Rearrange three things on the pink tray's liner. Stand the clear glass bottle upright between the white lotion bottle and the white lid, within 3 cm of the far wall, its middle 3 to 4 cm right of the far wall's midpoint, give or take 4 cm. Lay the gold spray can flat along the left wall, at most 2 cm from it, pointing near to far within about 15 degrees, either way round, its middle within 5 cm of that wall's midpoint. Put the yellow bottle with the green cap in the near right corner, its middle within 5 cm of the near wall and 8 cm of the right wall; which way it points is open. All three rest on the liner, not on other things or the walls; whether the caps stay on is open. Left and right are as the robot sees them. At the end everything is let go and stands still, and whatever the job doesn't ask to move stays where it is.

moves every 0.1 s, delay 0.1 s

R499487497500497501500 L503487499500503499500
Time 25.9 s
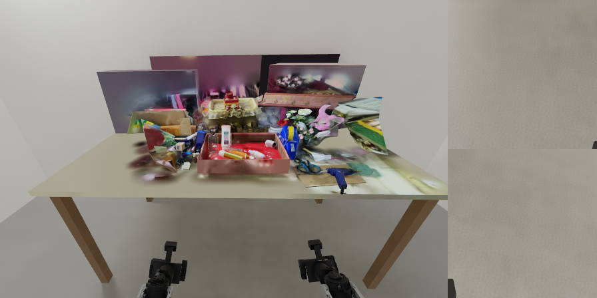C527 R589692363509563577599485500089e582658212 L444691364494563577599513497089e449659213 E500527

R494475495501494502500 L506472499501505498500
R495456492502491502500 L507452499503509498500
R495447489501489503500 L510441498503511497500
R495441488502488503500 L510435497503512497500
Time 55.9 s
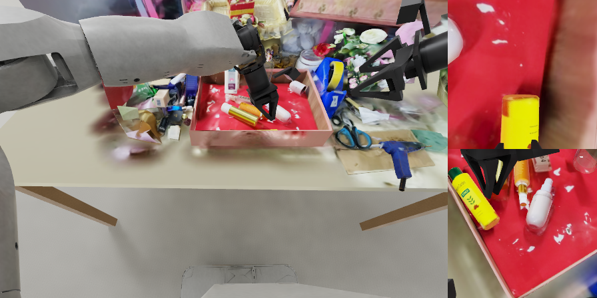C555 R570559338442572539554499584089e670545237 L533597346543583464507457410016e417535308 E500555

hold
L487501499501502500500
L475502497503504500500
L464503496504505500500e471506487
L459501499505504500500e466511485
L459503497504504500500
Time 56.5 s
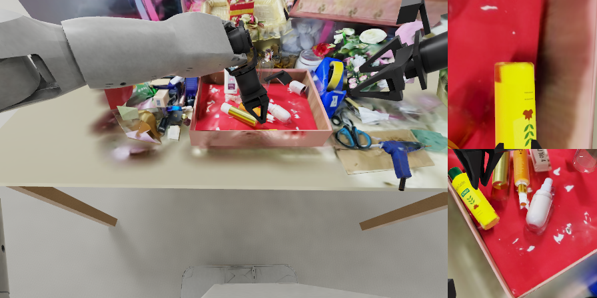C555 R570559338442572539554499584089e670545237 L522596344540585466500463407016e411535305 E500555

L474505496
L476504497502503500494e481513490
L476501497503504500494e479517489
L474502495502504499500
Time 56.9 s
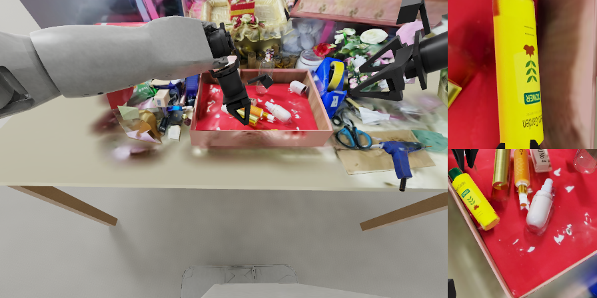C555 R570559338442572539554499584089e670545237 L512596342537587467494467406011e402538300 E500555

L473509497502502500500
L481506499
L487502497501502500500e489515493
L489501499e491518494
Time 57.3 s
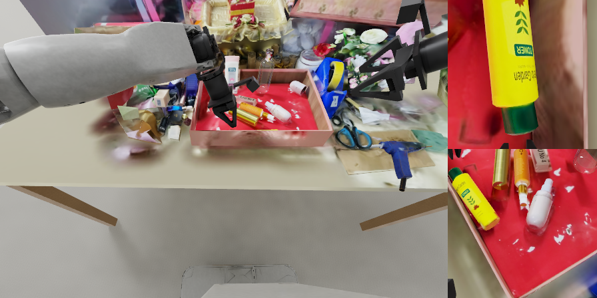C555 R570559338442572539554499584089e670545237 L503598342536587467492468406011e396541296 E500555

L491504497500501500500
L489509496500501501500
L490504498
L491501499e493512495
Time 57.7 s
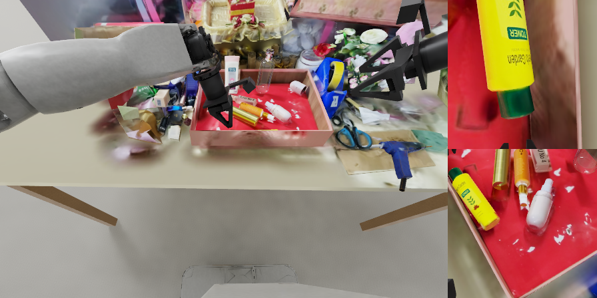C555 R570559338442572539554499584089e670545237 L501599340535588467490469406011e394544295 E500555

L492502499501501500500e494514495
L494504499
L496507497
L499504499
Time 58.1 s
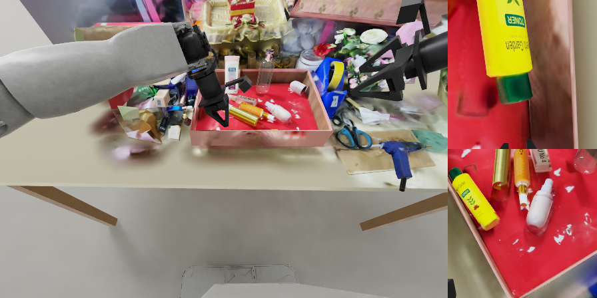C555 R570559338442572539554499584089e670545237 L498598341535588468489470405011e392546294 E500555

hold
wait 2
L501509498
L502516497
L505525495
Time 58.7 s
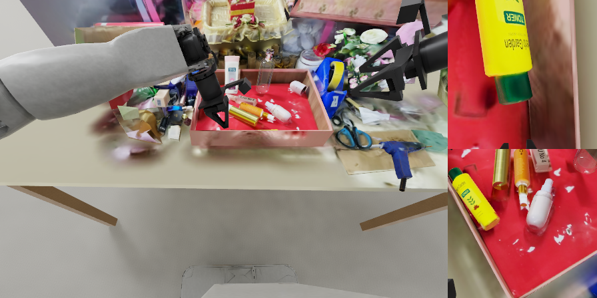C555 R570559338442572539554499584089e670545237 L499600340535588468489470405011e392547294 E500555

L508529494
L514520496500502500500e509521506
L520509499500503500500e515516510
L530503503499506499500
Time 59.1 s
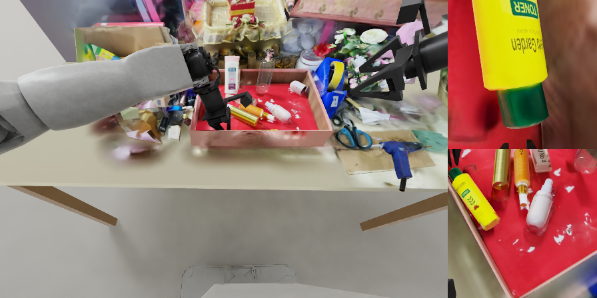C555 R570559338442572539554499584089e670545237 L502609339534588468487471405011e396553296 E500555

L536500507499508499500
L539500507500507500500
L540499503501505500500
L538500499
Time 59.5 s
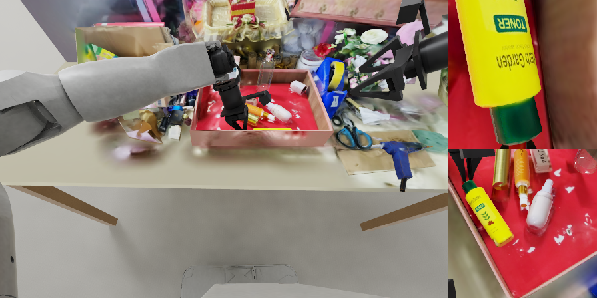C555 R570559338442572539554499584089e670545237 L514608341533588465480470407011e405554302 E500555

L533501498
L524501500e519508508
L520501499e516508506
L517502499
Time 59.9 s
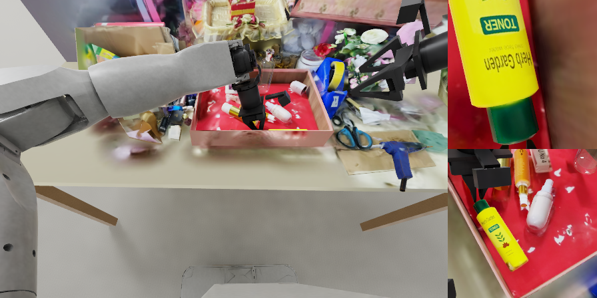C555 R570559338442572539554499584089e670545237 L527608340532588465478471407011e415555307 E500555

L515502499
L513502500
L511502499
L508501500
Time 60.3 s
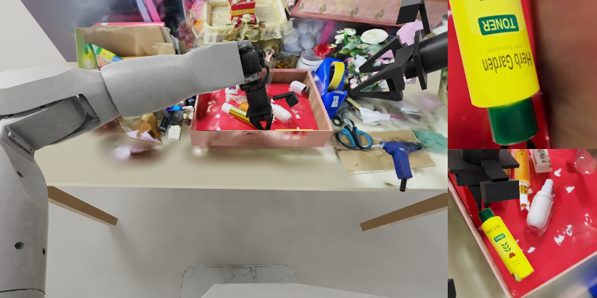C555 R570559338442572539554499584089e670545237 L531608340531588464478470407011e418556308 E500555

L507501500
L508501501
L509501500
L509501500
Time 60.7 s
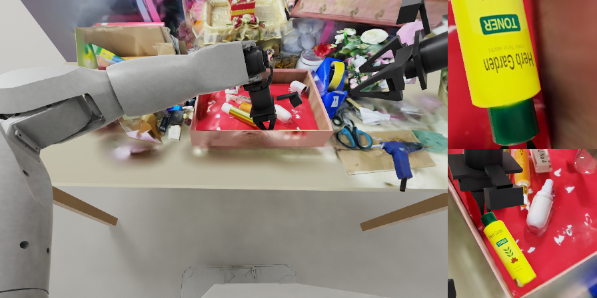C555 R570559338442572539554499584089e670545237 L533608340531588465478471407011e420556309 E500555

L506501500e504496502
L503501500e502496501
hold
hold
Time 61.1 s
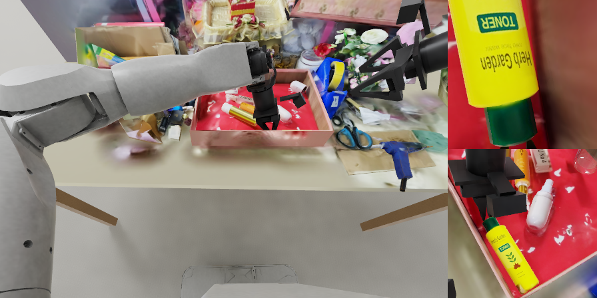C555 R570559338442572539554499584089e670545237 L535609340531588464478470407011e421556309 E500555

hold
L489493505500498499500
L478485509501496498500
R492504504500500499500 L471478512502490496500
R484508507499500497500 L470473513502486494500
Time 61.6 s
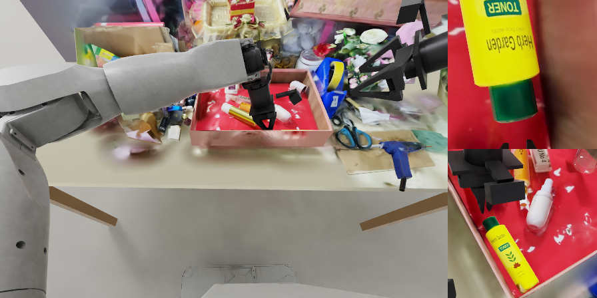C555 R570560338443572538555499584089e670545238 L530604343536588468483472405011e416555307 E500555

R482505507500500497500 L477480507501489495500
R474502511501500495491e491478528 L478487505501489495500e471496485
R468505515501500493491 L478488505501488495500e470494483
R463507517501500492495e483470542 L477482502501489495500
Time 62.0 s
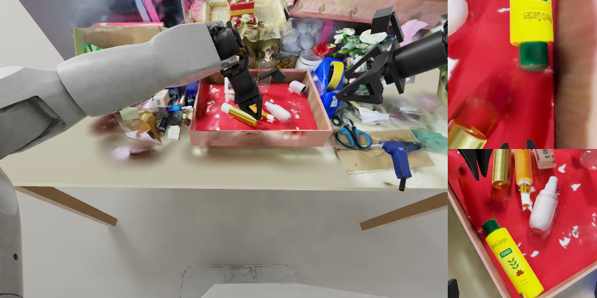C555 R563564341446575537556498583080e667540246 L522596345548584476497474404011e403554301 E500555

R459510517500500492494e479469547 L475478508503488495500
R458509516500499492494e476471547 L474481506502488494500
R462509515500499492500 L473485503501488495500
R465511514500500493494 L469484503503490495512e468488475
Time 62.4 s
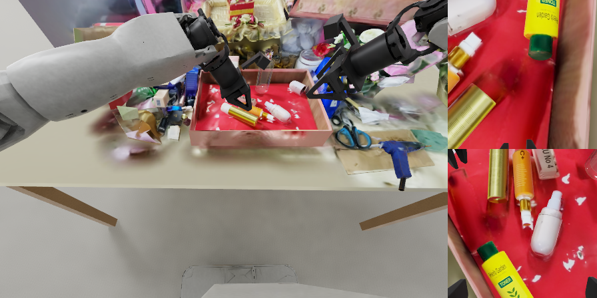C555 R549569347455581537556493583074e660530261 L513587348558581489511479403011e392551293 E500555

R467513513500500494494 L466483502505492495512
R467514512499499494500 L464480503506493494508
R479511507499499496500 L476487502503496496500e478488479
R479510508499500495494 L475494499503496497515e478487477
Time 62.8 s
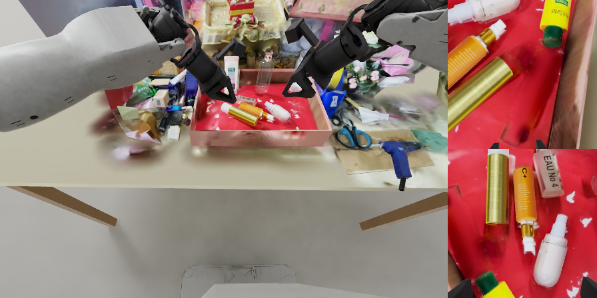C555 R537573352461584537555489583068e650524274 L500580349564577499519483403022e381548283 E500555

R477512510499501495494 L471491499505495497515
R470514513500500494500 L466479497507494494509
R476511507499499496500 L472488500504495496500
R477513507499500496494 L472493499503495496515
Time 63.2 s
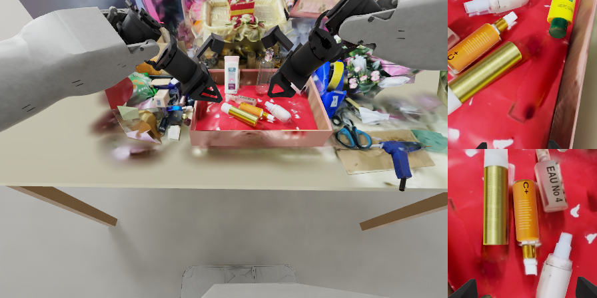C555 R528577355467587537555486582062e641520283 L490576349567573509525489404036e372546272 E500555

R477516510499501495494 L471491497505495495515e480498469
R472518513499500494500 L466490495505494495509e477499463
R477514506498499496500 L471491500504495497500
R479515506 L473489500504495496515
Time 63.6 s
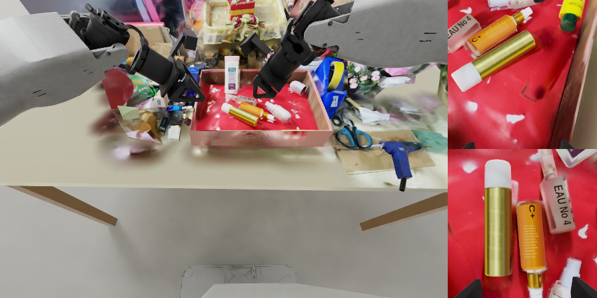C555 R520582359472589537555484582056e632519292 L479573348571569518531493405051e365546261 E500555

R478517510 L471490498505495496515
R474521513 L466488496505494495509
R479517506e484518516 L472492499504495496500
R480518504499499500494e485524515 L479495500503496497509
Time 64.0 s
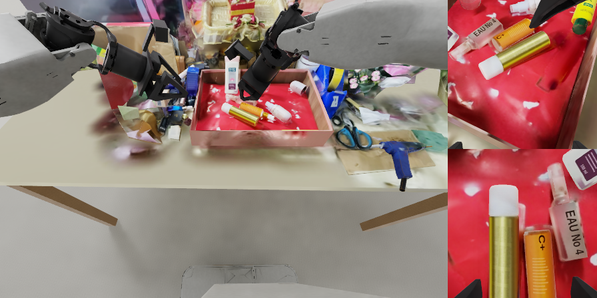C555 R511587363473589536555484582056e624522298 L468568348573563527537497407065e360547251 E500555

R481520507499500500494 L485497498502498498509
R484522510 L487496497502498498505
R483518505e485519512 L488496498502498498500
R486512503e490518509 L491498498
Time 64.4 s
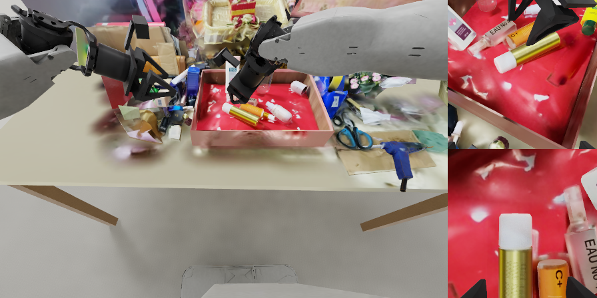C555 R506592366473589536556484582050e619527303 L464566347574560530539499408073e358547245 E500555

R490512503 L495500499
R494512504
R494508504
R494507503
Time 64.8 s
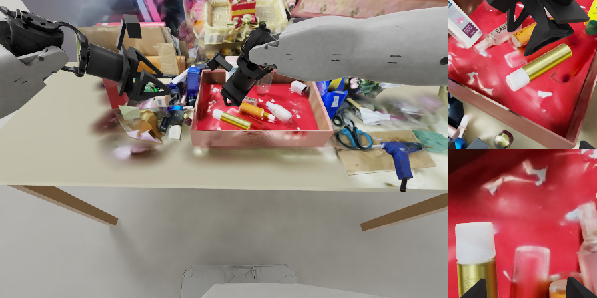C555 R502595367472589535555485582050e615531305 L461566347574560532540500408073e357547243 E500555

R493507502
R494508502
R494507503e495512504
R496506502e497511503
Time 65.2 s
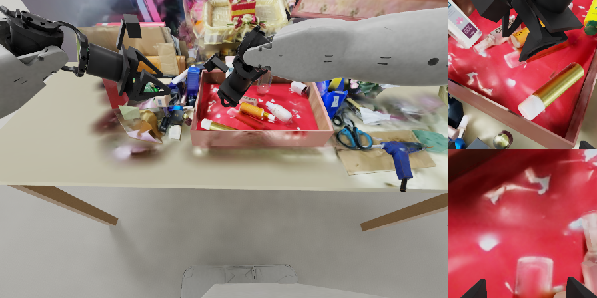C555 R499597368472589536555484582050e613532306 L461566347574560532540500408073e357547243 E500555

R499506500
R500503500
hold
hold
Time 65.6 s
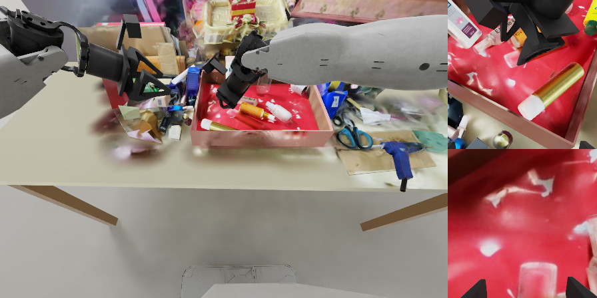C555 R499599368472589535555485582050e613535307 L462566347574560532540500408073e357547243 E500555

R497501495497499503500
R494501490494497505500
R490501484490495509500
R489502481487494511500
R489503480486494512500
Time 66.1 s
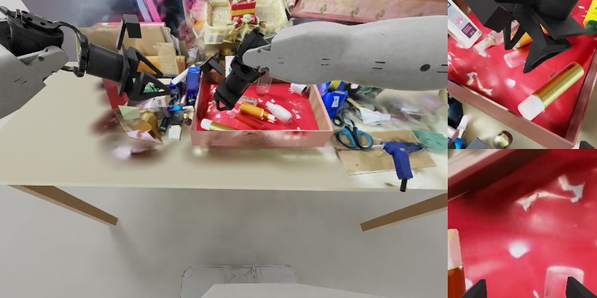C555 R494598361461590521550501587050e614536307 L462566347574560532540500408073e357547243 E500555

R489503481486495512500
R488504481486494512500
R489506482486494511500
R493514487492497506500
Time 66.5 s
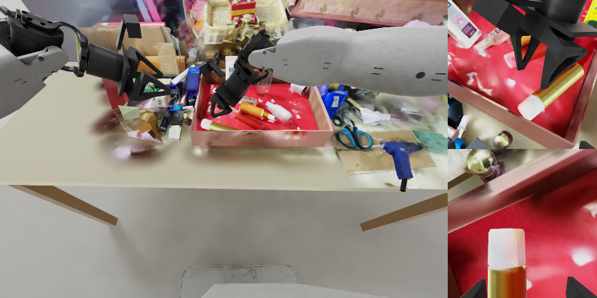C555 R489598353446584499540526588050e616541306 L462566347574560532540500408073e357547243 E500555

R496520491498500502500
R497521493
R497519492
R498516495e500516500
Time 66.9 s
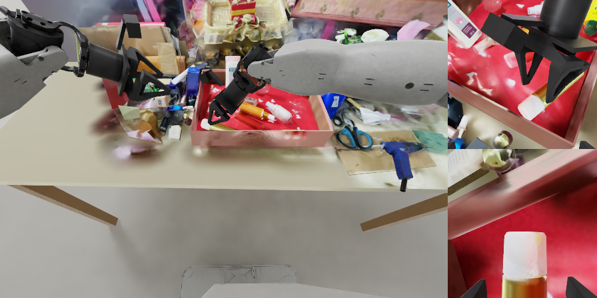C555 R488604351444583498539529588050e616545306 L462566347574560532540500408073e357547243 E500555

R499512497e500514500
R499511496
R499509496
R499505498500500500462
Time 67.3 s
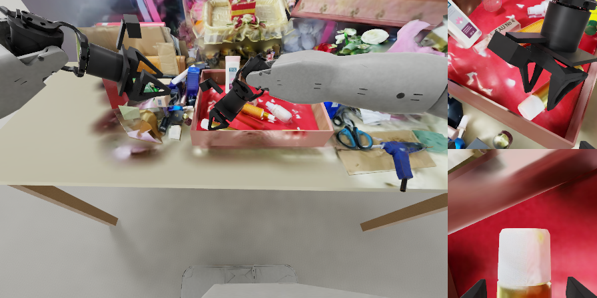C555 R488608349444583498539529587050e616549306 L462566347574560532540499408073e357547243 E500555

R499502499500500500462
R500502499500500500476
R500501500500500500480
R500501500500500501481
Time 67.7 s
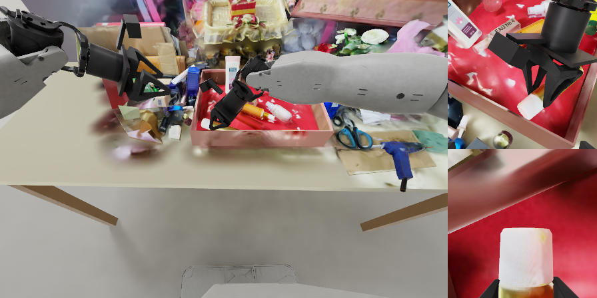C555 R487609349444583498539529587032e616548306 L462566347574560532540499408073e357547243 E500555

R500501500500500501481
R501493502
R501483504
R503475509500502500490
R502467514500505501490
R501475516501512501490
R501489514500518501490
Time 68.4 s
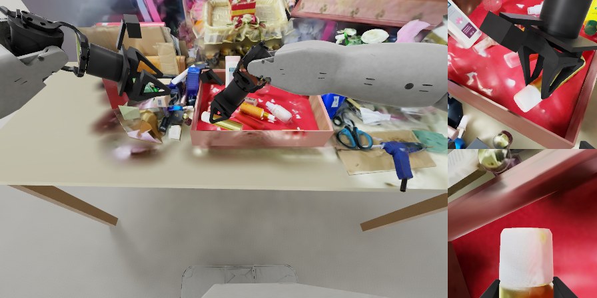C555 R488599354445583503547528584032e616546306 L462566347574560532540499408073e357547243 E500555

R501498510499519501490
R500503507499519501490
R499502509500519501490
R499501510499519501490e498522500
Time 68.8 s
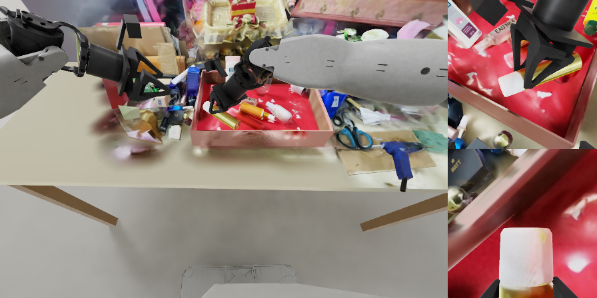C555 R489600359447583518569529567031e616547306 L462566347574560532540499408073e357547243 E500555

R498500511499519501490e496530501
R497503511499521502490e494539500
R499510508498520501490
R497512505497519501490
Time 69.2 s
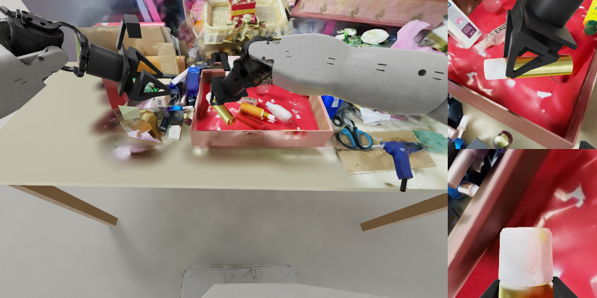C555 R490598365455583534585527546032e615557305 L462566347574560532540499408073e357547243 E500555

R496510507497521502490e484552497
R497509509498524502490e487521500
R496506504498516502490e491496501 Le500487498
R496496504499510501490e494479503 L499498500e500484498
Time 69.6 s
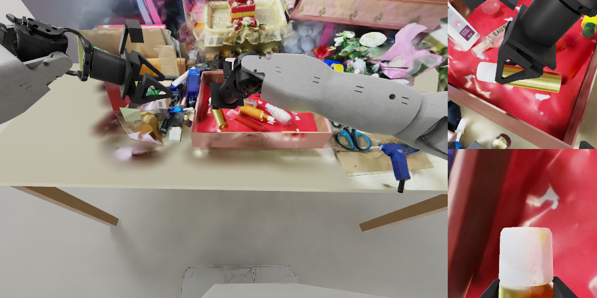C556 R491609368462582542592530525032e613574306 L464572347574559532540499408073e360552242 E500555

R498490508500511501490
R500490511500514500490
R499489507500509500490
R497488505500508500490
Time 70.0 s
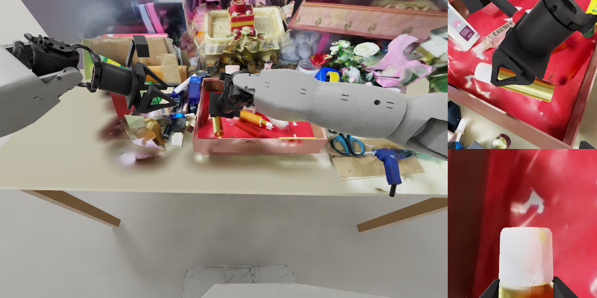C555 R491614369467582546594531511032e611570307 L464575346574559532540499408073e360549240 E500555

R497488506500509500490
R498490505500506500490 L500502499
R498490502 L500503499
R498492502 L500505500
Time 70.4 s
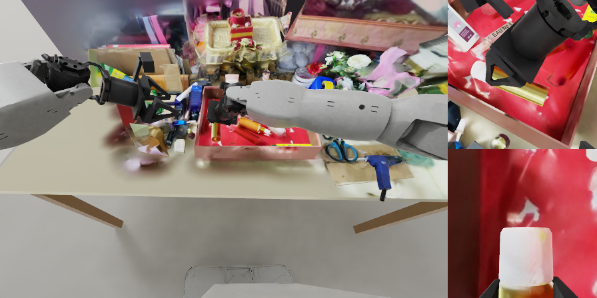C555 R488622372472583549595531503032e606571309 L462583347574559532540499409073e359551241 E500555

R499495501 L500506500
R499496501 L500506500
R500496501 L500503500
R500496501
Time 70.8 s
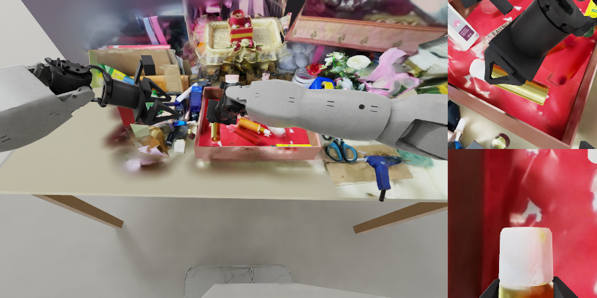C556 R491623369473583549595531501032e608572305 L464586344574559531539499408073e359553240 E500555

R500496501
R499497501
R499498501
hold
